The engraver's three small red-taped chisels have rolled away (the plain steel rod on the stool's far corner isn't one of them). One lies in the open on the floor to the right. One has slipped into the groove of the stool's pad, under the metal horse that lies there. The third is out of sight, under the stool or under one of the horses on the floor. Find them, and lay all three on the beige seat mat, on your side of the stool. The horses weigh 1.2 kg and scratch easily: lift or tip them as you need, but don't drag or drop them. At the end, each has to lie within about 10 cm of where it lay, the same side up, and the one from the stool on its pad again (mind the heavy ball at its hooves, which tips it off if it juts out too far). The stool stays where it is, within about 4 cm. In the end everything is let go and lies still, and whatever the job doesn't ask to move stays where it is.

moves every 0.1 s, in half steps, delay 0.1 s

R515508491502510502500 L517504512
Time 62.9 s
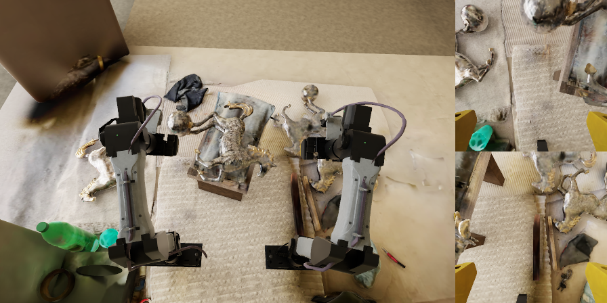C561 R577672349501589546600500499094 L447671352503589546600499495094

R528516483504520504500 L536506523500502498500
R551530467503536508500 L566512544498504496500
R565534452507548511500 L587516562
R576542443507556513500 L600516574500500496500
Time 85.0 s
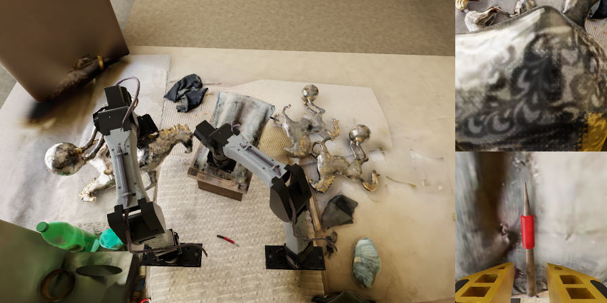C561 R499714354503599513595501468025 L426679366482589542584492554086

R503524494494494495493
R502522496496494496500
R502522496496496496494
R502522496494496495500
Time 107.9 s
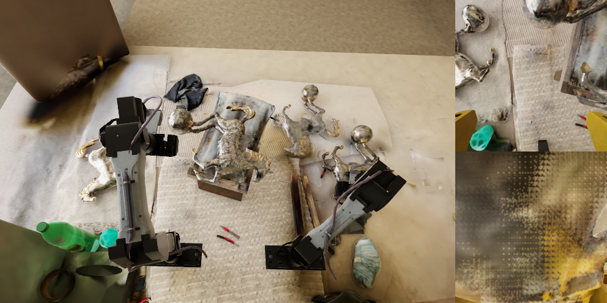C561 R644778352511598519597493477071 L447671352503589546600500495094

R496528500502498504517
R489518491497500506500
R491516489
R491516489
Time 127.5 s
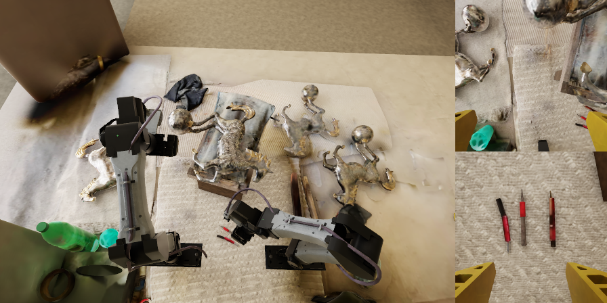C561 R518748307474595516555501584060 L447671352503589546600500495094

R626592506480520474500
R622580505482518476500
R606554508486524483500
R594536507489530487500
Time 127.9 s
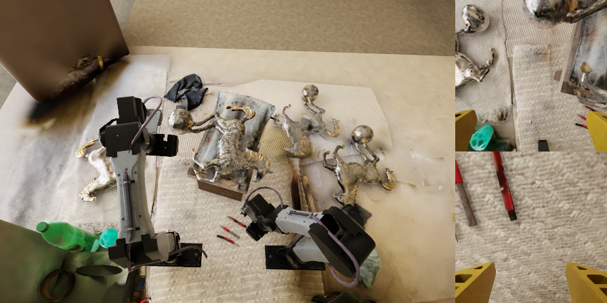C561 R536760311486598513569500572060 L447671352503589546600500495094

R582516508493544493500
R579504509494556497500
R577490519496560500500
R573482533498560500500
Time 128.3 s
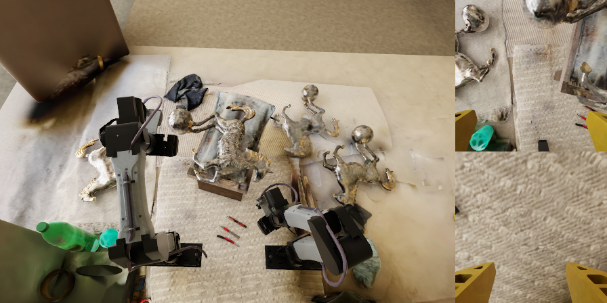C561 R550762316492599514586500550060 L447671352503589546600500495094

R573484533496560500500
R575486537498560502500
R586490530496560502500
R592492523494558501500
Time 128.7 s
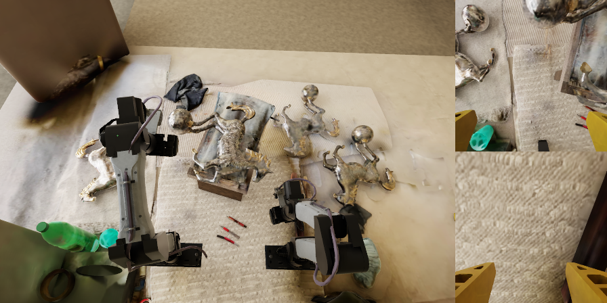C561 R563759322497598517599500517060 L447671352503589546600500495094

R598490527496560502500
R603486534498560504500
R609486536500560504500
R613488537500562504500
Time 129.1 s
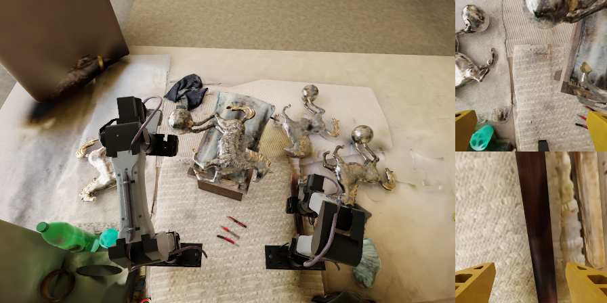C561 R581756328503598518598500481060 L447671352503589546600500495094

R615492535500548504500
R619496535500534502500
R621500534498508500510
R621504534498486500511
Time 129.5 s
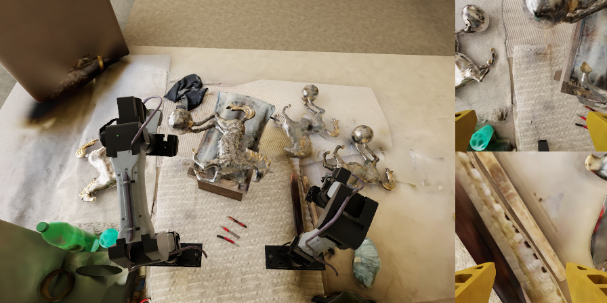C561 R605753336510598519589500454065 L447671352503589546600500495094

R623508534498470500513
R623512536498464500508
R619514535498460498510
R615514535498460498507
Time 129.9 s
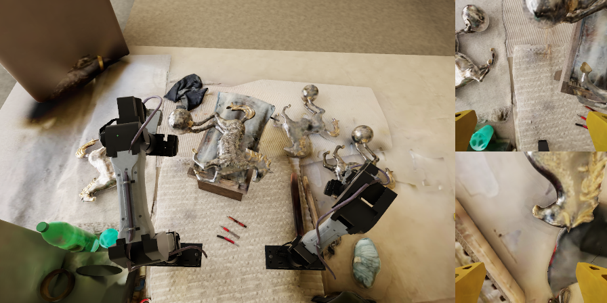C561 R625753342511597519592497461079 L447671352503589546600500495094

R592516527498466500507
R572516521500470502500
R535516511498480502500
R512514505498488500500
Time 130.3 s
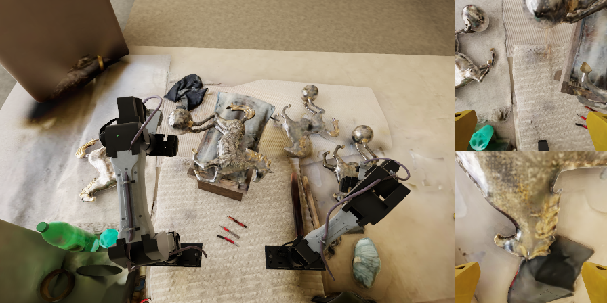C561 R641753347511597521596494474087 L447671352503589546600500495094

R496516500498494502500
R494516499498496504500
R494516497498496504500
R492516497498496504500
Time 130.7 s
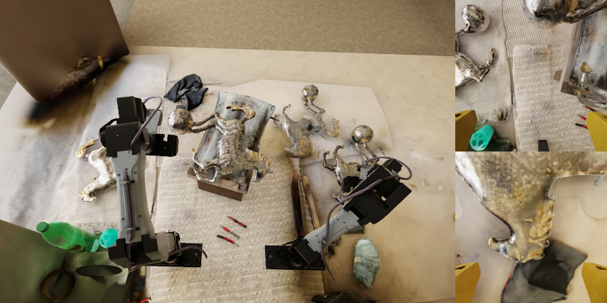C561 R643753347512597522597493477087 L447671352503589546600500495094

R492516497498496504500
R492516497497496506500
R492516497497496506500
R492516497497496506500
R492516497497498506500
R492516497
R492516497
R492516497
R492516497
R494514497
R496508500
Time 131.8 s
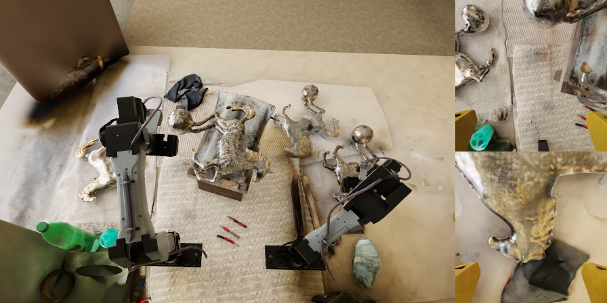C561 R642754347510597521597494478087 L447671352503589546600500495094

hold
hold
hold
R503520506
R505540511
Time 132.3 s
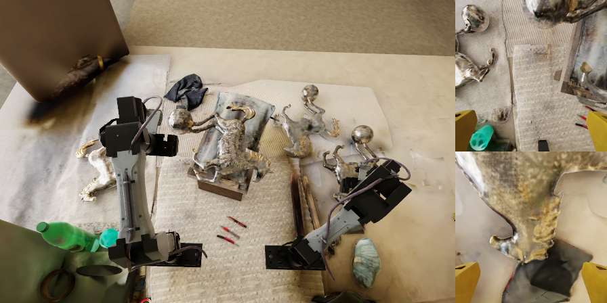C561 R642755347510597520597495478087 L447671352503589546600500495094

R507562515
R504570516
R506564517
R504554516
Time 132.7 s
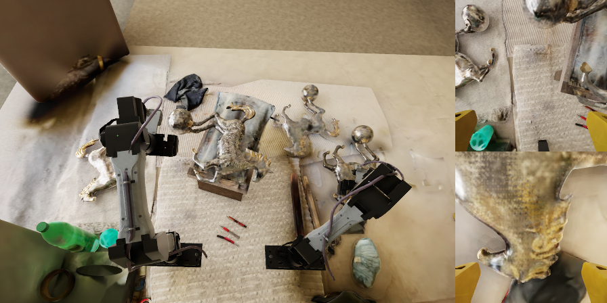C561 R643765348509598520597496478087 L447671352503589546600500495094

R504544520
R506540521
R506540519
R504540516
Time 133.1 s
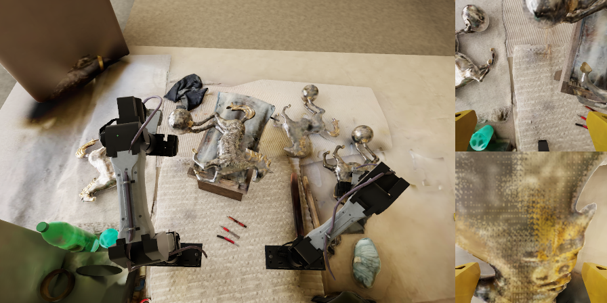C561 R644774350509597521598496479087 L447671352503589546600500495094

R499528510
R496518502
R496512498
R496510498
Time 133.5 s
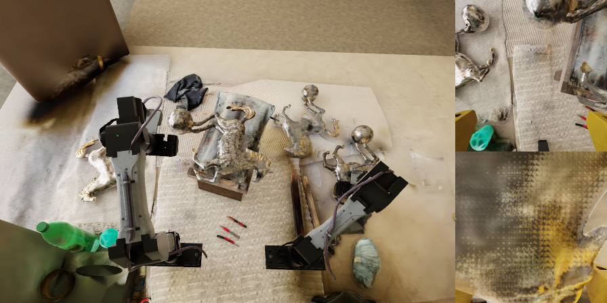C561 R645777352509597522598496479087 L447671352503589546600500495094

R496510498
R496510496
R496510496
R496510496
R496510496
R496510496
R496510496
R496508496
R496506496
R497504494
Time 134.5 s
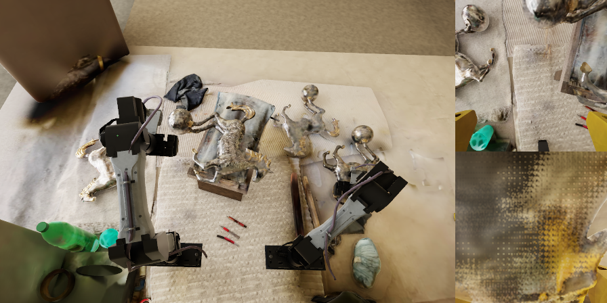C561 R644777353509597522597496478087 L447671352503589546600500495094

R497504494
R497504494
R497504494
R497504494
R496504496
R496504496
R496504496
R496504496
R496504496498500500460
R496504496498500500460
R499504494498500500460
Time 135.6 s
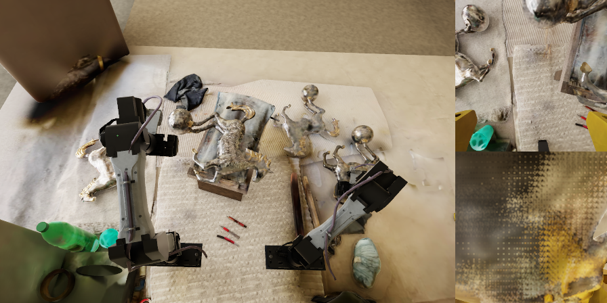C561 R644777353509597522597496478072 L447671352503589546600500495094

R498504496498500500460
R498502496498500500460
R498504496
R498502496
R498502496
R498502496
R498502496
R498502496
R498502496
R498502496
R498502496
R498502496
R498502496
R498502496
R498502496
R513486515507500493490
R529470535513500487490
R532448539515500485490
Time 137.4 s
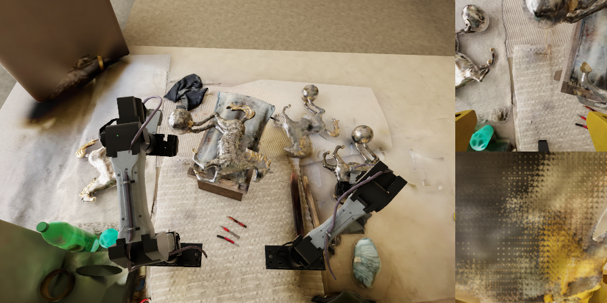C561 R644778353510597522597495478072 L447671352503589546600500495094

R536424544515500485490
R534404547515500485490
R535382552517500486490
R522374562519506486490
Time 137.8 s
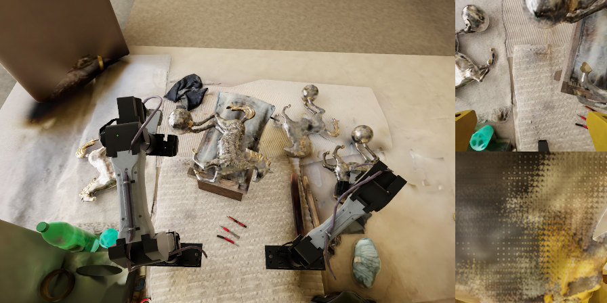C561 R644777353510597521597495478072 L447671352503589546600500495094

R509370573522512482490
R492382584524518482490
R477392590528524485490
R471398594529528487490
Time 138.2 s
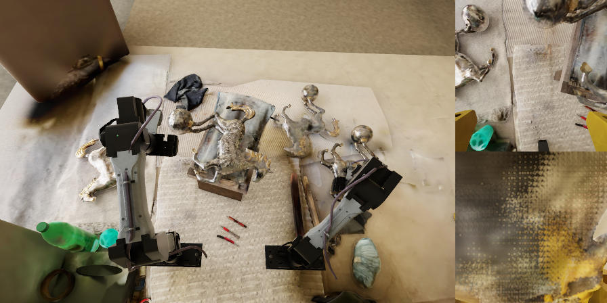C561 R638773355512598515596493472072 L447671352503589546600500495094

R469402596531528487490
R467406597531530489490
R467412595529530489490
R480424584529524491490
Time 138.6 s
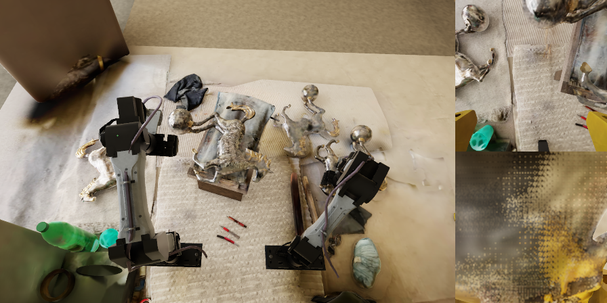C561 R628773361515598512591492459072 L447671352503589546600500495094

R491436573527518490490
R504450561525510490490
R513464551523506490490
R518476546521504492490
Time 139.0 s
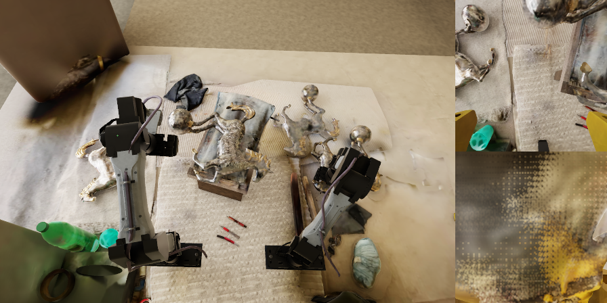C561 R621774364516598513587492452072 L447671352503589546600500495094

R520488542519502492490
R519496538517502494490
R515502532515502495490
R508498523510502497490
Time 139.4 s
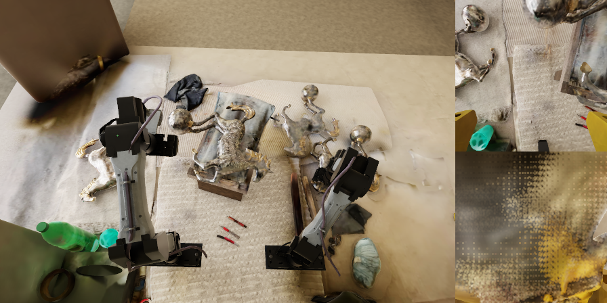C561 R622778365517597515587492451072 L447671352503589546600500495094

R503496514506502501490
R497500508504502504490
R492506501501502506490
R494506501501502506490
R494506501501502506490
R494506501501502506519
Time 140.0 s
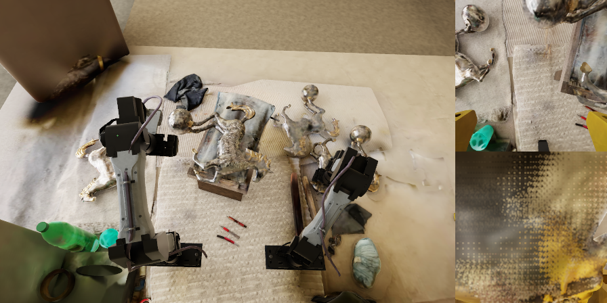C561 R622779365518597515587491451072 L447671352503589546600500495094

R494506501501502506519
R492506503501502506517
R485508507503500508500
R485508507503500508500
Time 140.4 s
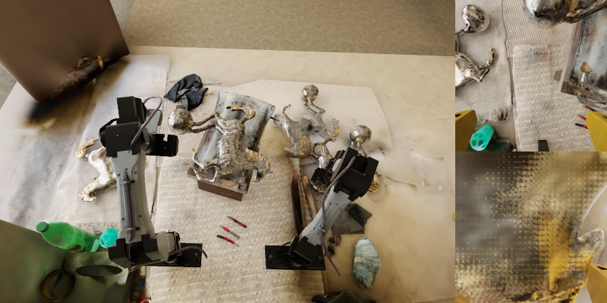C561 R623779365520597514586489450089 L447671352503589546600500495094

R485508507503500510500
R485508507503500510500
R485508507503500508500
R485508507503500508500
R485508507503500510500
R485510507503500510500
R485508507503500510500
R485508507503500508500
R485508507503500508500
R485508507503500510500
R485510507503500510500
R485508507503500508500
R485508507503500508500
R485508507503500510500
R492514503500496502500
R500518500494494495500
R489492489492494499500
R476464478490494501500
R476442480492496503500
R479422486498498504500
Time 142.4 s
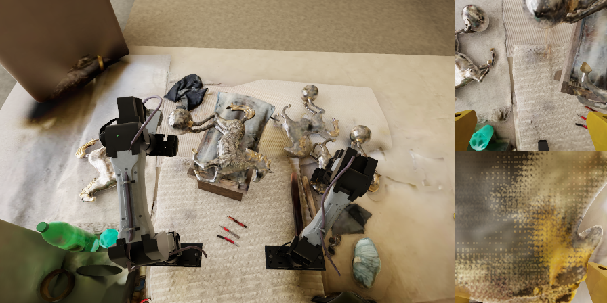C561 R622777363521597510586486451090 L447671352503589546600500495094

R495406512508500501500
R505394529514502497500
R518396522518508496500
R527398515520516496500
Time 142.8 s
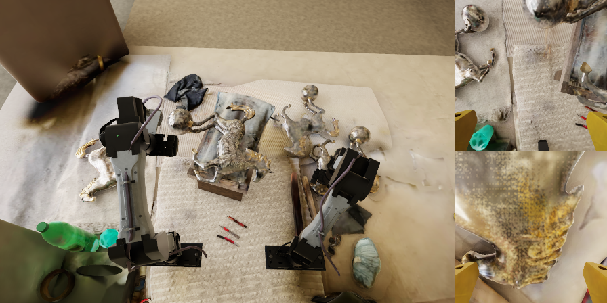C561 R619769357518598503587486453090 L447671352503589546600500495094

R530418503520532498500
R533440489518548500500
R536456475518560500500
R539460468518566500500
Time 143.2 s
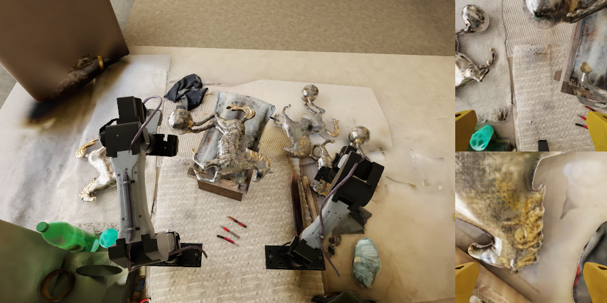C561 R621763355519598503580487441090 L447671352503589546600500495094

R541458468518570498500
R545456470518572496500
R545458470518572496500
R545458468518572496500
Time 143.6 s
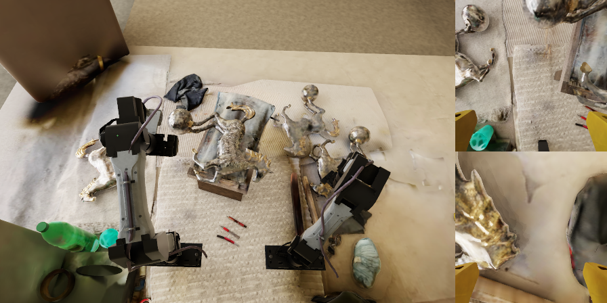C561 R626763345519598497553487416090 L447671352503589546600500495094

R543460468518572496500
R543460468518572496500
R547460470519572494500
R551458473519572494500
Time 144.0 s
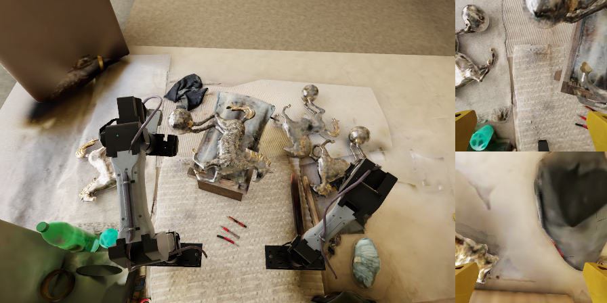C561 R629763338517598492525488404090 L447671352503589546600500495094

R555458475521572492500
R560456482521572490500
R558462479519572492500
R556468479519572494500
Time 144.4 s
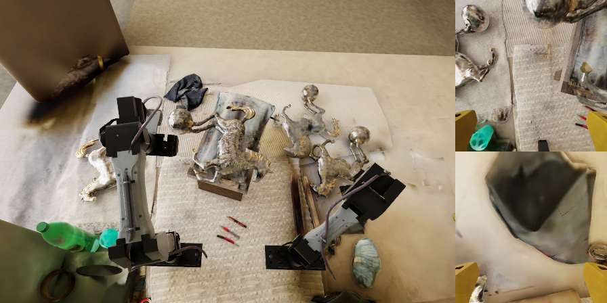C561 R634763330514598488491489401090 L447671352503589546600500495094

R556470479518572496500
R552474479518572496500
R548480482518572498500
R544486484518572500500
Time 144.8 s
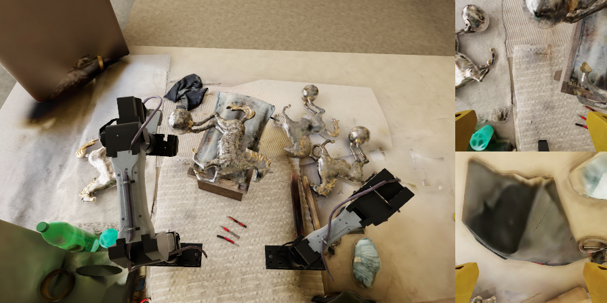C561 R639761322510598486458491410090 L447671352503589546600500495094

R544490482518572500500
R548492478516572498500
R550500477516570498500
R550506477514570497500
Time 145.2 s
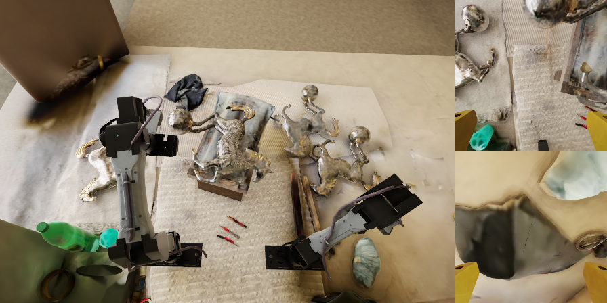C561 R643762315504599485430492429090 L447671352503589546600500495094

R542506484514560497500
R537502493512550497500
R534490505511530493500
R533482513511516489500
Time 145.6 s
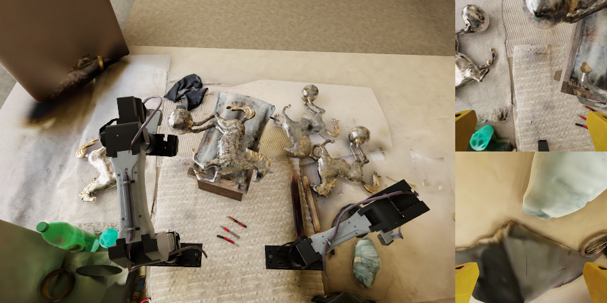C561 R646766310499599485414492450090 L447671352503589546600500495094

R531480515511508491500
R527480515509506491500
R527480515509506491500
R527480515509506493500
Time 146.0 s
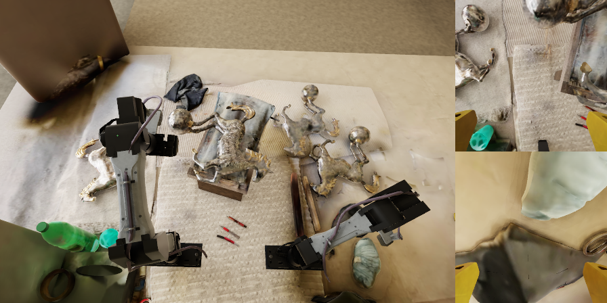C561 R646766310499599485412492453090 L447671352503589546600500495094

R527480515509504493500
R527480515509504491500
R527480515509504491500
R527480515509504493500
R527480513509504493500
R527478515509504493500
R527480515509504493500
R527480515511504491500
R529480515511504491500
R527480515509504493500
R525480512509504493500
R525480514509504493500
R527498511513504495500
R528516507516504496500
R528534503520504500500
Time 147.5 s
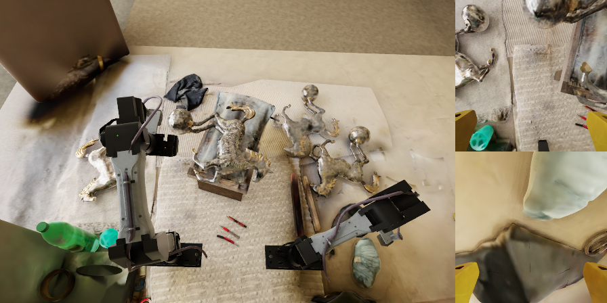C561 R647767310500599486412494453090 L447671352503589546600500495094

R518544498520504504500
R510542501516502503500
R509534507514500501500
R507528509512498501500
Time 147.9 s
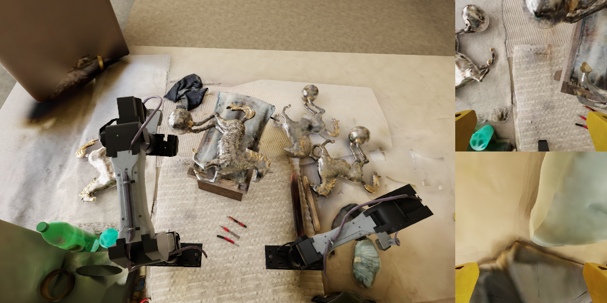C561 R649775309499600491411495455090 L447671352503589546600500495094

R509528509510500501500
R503520514510498501500
R498512520510498499500
R491504527510496499500
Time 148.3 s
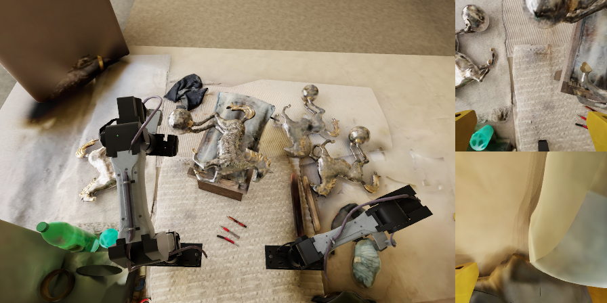C561 R648780309499600492411495454090 L447671352503589546600500495094

R483502533510496499500
R476502538510494501500
R470502543510494503500
R463502549511492507500
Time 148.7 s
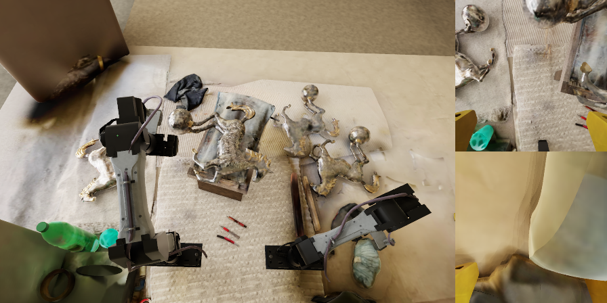C561 R648780310502599490411497454090 L447671352503589546600500495094

R459500552513492507500
R457502552513492509500
R455502550515492509500
R455500552515492509500
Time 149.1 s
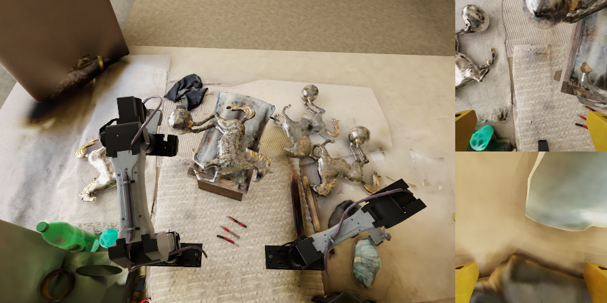C561 R645780313504599488413498451090 L447671352503589546600500495094

R453500552515494509500
R462500545515494509500
R469500535517496512500
R475500530515498511500
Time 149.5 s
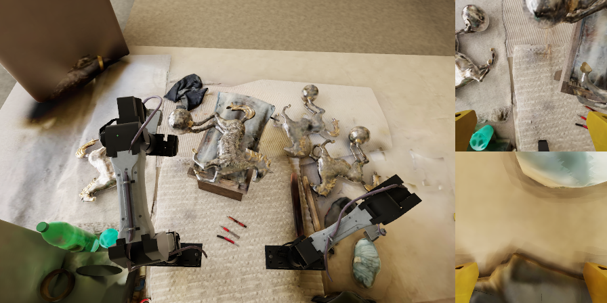C561 R642780317505599488414498449090 L447671352503589546600500495094

R477500528515498509500
R479500528517498510500
R479500528517498510500
R477500528515498511500
R477500528515498511500
R479500528517498510500
R479500528517498510500
R479500528515498509500
R477500528515498511500
R477500528515498509500
R479500528517498510500
R479500528515498509500
R477500528515498511500
R479500528515498509500
R479500528517496510500
R479500528517496510500
R477500528515498511500
R477500528515498511500
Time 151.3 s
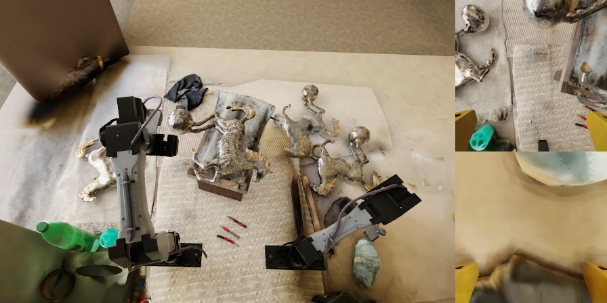C561 R642780317505599488414498449090 L447671352503589546600500495094

R479500528517498510500
R475500530515498509500
R471500531515498509500
R469500533515498511500
R469500533515496511500
R471500531515496511500
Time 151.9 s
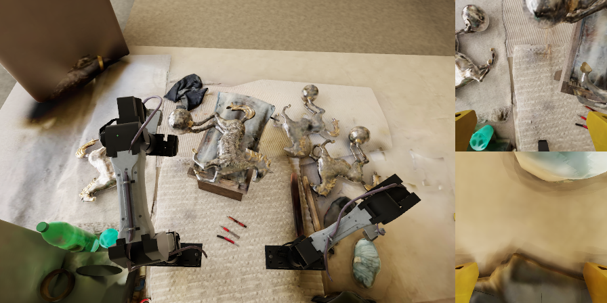C561 R642780318505599489414499449090 L447671352503589546600500495094

R473500530515496509500
R480486520515496509500
R487470515515496511500
R495452510515496509500
